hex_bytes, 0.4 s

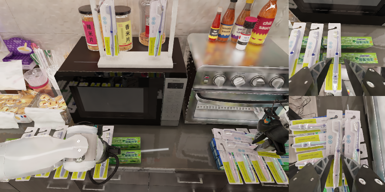R 435 613 380, -25 96 11, 17 -7 98, 20. L -150 621 354, 2 89 46, 100 -2 0, 34. Camera 696, 0 68 74, 100 0 0

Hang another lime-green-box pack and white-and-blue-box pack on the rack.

800800800800800800FFF7AF80589880D7E97E09B0
